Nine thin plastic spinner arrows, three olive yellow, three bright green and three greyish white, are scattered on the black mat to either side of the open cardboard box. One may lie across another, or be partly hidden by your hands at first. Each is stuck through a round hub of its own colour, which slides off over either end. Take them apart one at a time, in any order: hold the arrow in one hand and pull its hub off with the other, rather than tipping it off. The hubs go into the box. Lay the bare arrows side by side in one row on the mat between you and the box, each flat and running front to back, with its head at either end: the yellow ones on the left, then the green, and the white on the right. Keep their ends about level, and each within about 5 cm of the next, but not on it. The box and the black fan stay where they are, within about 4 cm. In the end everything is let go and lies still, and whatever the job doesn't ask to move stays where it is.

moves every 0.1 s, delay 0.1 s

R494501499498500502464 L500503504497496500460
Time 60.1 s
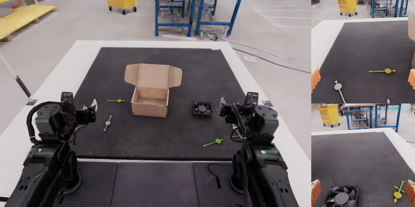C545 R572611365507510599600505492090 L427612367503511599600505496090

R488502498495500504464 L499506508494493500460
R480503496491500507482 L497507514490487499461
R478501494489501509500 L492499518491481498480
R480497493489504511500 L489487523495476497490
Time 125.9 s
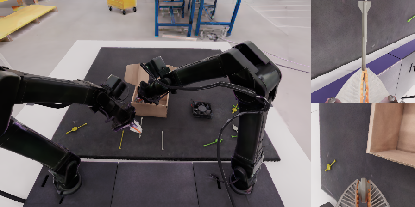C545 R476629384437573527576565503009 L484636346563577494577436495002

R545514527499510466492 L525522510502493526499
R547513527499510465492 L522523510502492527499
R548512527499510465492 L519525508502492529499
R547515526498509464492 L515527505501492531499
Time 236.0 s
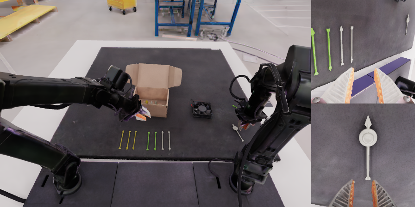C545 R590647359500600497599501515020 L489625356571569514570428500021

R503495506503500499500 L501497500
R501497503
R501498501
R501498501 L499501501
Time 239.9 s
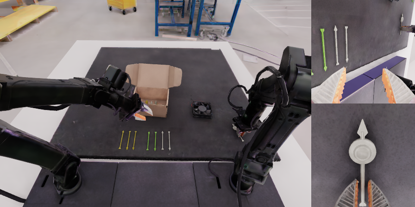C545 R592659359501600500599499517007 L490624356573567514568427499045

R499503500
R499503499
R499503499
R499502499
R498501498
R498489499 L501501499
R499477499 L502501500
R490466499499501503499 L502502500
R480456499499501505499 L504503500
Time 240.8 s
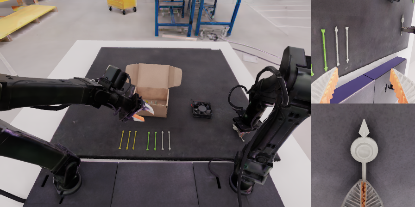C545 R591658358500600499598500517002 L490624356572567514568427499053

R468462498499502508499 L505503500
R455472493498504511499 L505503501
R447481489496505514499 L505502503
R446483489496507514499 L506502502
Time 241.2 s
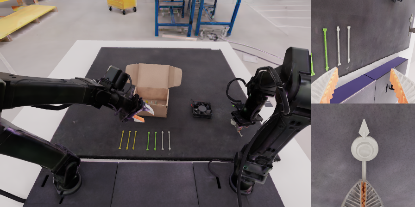C545 R585650359496600499598504518002 L490625356572568513569427501053

R445484488496508515499 L507502502
R445485486496508515499 L507502502
R445486485495508515499 L507503501
R446486485495509515499 L507503501
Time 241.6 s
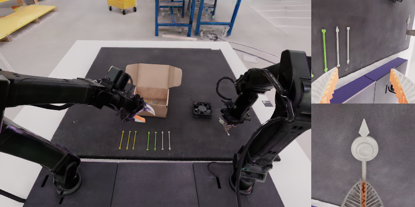C545 R570647358485599499598515516002 L491626356572568513568427501053

R446486486495509516499 L507504501
R446486485495509516499 L507504501
R446485486496509516499 L507505501
R447485487496508516499 L506505501
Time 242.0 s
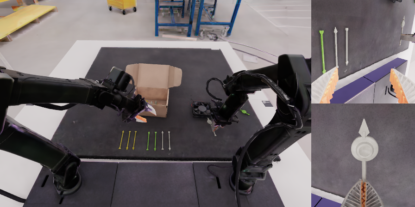C545 R555646355474596497596526512002 L492626357572568513568427501053

R447485490497509515499 L506505501
R447485494498509516499 L506505501
R447485496499509516499 L506505500
R447484498500509516499 L506506500
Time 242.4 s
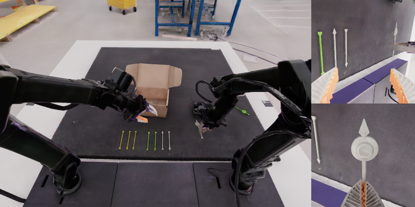C545 R541644351463593494593537507002 L493627357573568513568427501053

R446483499501508516499 L506506500
R446482499501508517499 L506506501
R446482500501508517499 L506506501
R446481501501509518499 L506505501
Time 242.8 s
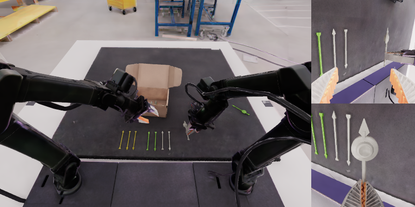C545 R527642349454588494588547503002 L494628357572568513568427501053

R448481501501508517499 L506504500
R453481502501507516499 L506504500
R458480503501507515499 L505504500
R469482504501505512499 L504504500
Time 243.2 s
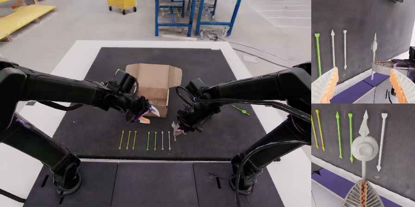C545 R514641347445583497583555499002 L495629358573568513568427501053

R473484503501504511499 L504504500
R476485502501503510499 L504504499
R476486500501502510499 L504504499
R478487499501501509499 L503504499
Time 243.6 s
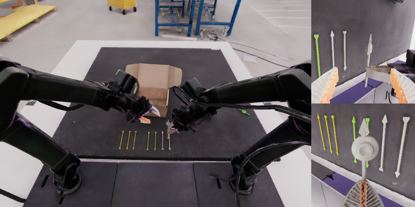C545 R509640348440580500580560496002 L496629358573567514568427501053

R479487499501501509499 L503504499
R480488499501501508499 L503504499
R480488499500501508499 L503504499
R480489499500501508499 L503503500
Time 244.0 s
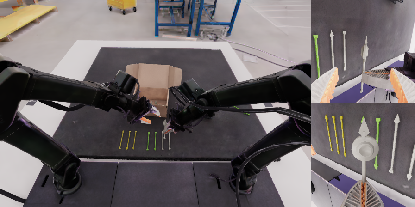C545 R505639348437578501578563495002 L496630358573567514568427500053

R484490499500500507499 L502501501
R487491499500500506499
R489491499500499505499
R490492498500499505499
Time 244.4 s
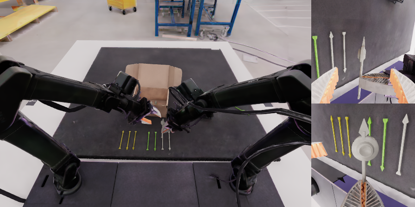C545 R503638348436577502576564494002 L497630358573567515568427500053

R490492498500499505499
R490492498500499505499
R492493498500499504499
R495494499501499503499
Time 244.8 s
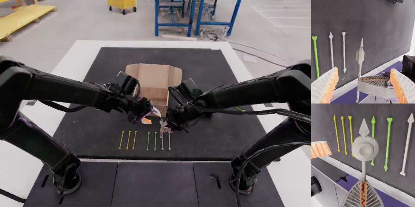C545 R502637348434575502575566494002 L497630358573567515568426499053

R497496500
R498497500
R499498500
hold
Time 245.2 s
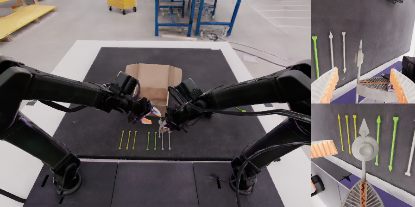C545 R501637348433574501574567495002 L497630358573567515568427499053

hold
hold
hold
hold
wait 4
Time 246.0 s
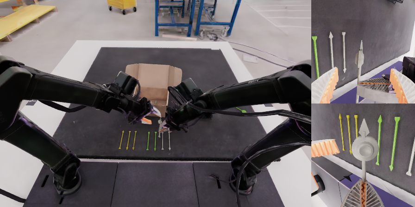C545 R501636348432574502574568495002 L497630358573567515568427499053

hold
L502504500501500501500
L505507501501501501500
L508510503502502500500
L510509506504501499500
L511506507505501498500
L509501507505501498500
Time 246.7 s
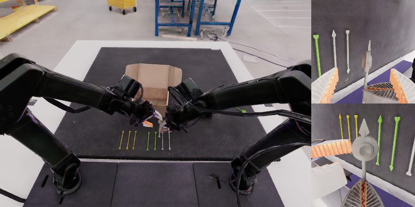C545 R501636348432574502574568495002 L499635357572569512569428499053

L507500507504500498500
L507500506504500498500
L508502505504500498500
L508503505503500499500
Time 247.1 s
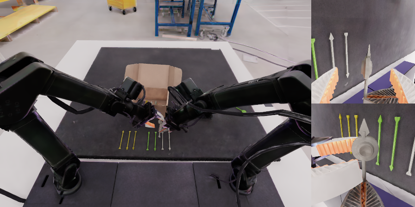C545 R501636348432574502574568495002 L500637358572568513569428497053

L507504505503500499500
L505501504
L505497504503500498500
L504496503
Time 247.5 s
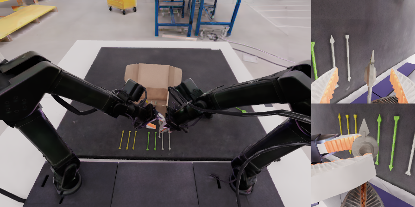C545 R501637347433574501574567495002 L501639358572568513569428497053

L503496502
L503496502
L503497502
L503497502
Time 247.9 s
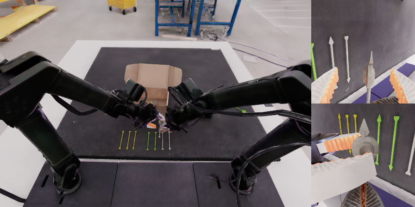C545 R501637347433574501574567495002 L502638358572568514569428496053

L502497501
L501498500
hold
hold
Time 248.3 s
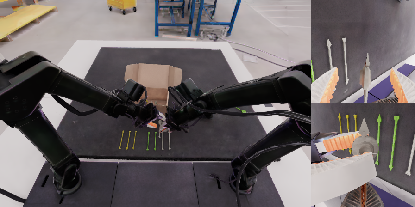C545 R501637347433574501574567495002 L502638359573567515568427495053

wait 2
L501499500500500500460
L501499500500500500460
L500500501500500500467
L499500502500500500486
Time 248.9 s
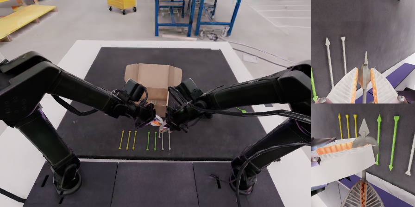C545 R501637347433574502574567495002 L503638358573567515568427495012

L498500502499499500491
L499500502499499500491
L499500502499499500491
hold
L500500509
L501500516
L502498529
L502497539
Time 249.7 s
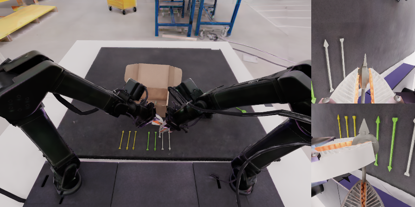C545 R501637348433574502574567495002 L503638361573566514567426496009

R499498499 L500497542501501503491
R499498499 L499497538501503505491
R502501499499500497499 L492496532500504513491
R505504499499500493499 L485496527500504520491
